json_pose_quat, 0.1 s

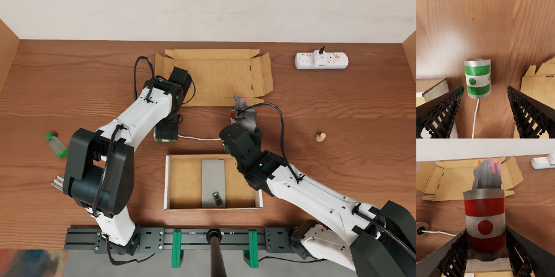R 330 -75 122, 77 1 -64, 2 -100 1, 52. L 354 158 73, 8 19 -98, 100 -1 8, 77. Camera 65 30 790, 32 -1 -95, 0 -100 1
{"right": {"position": [0.330, -0.075, 0.122], "rotation": [0.002, -0.906, -0.011, -0.422], "gripper": 0.052}, "left": {"position": [0.354, 0.158, 0.073], "rotation": [0.039, -0.703, -0.704, -0.095], "gripper": 0.077}}

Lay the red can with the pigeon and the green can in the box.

{"right": {"rotation": [0.003, -0.907, -0.011, -0.422], "gripper": 0.040}, "left": {"position": [0.352, 0.159, 0.072], "rotation": [0.042, -0.697, -0.710, -0.089]}}
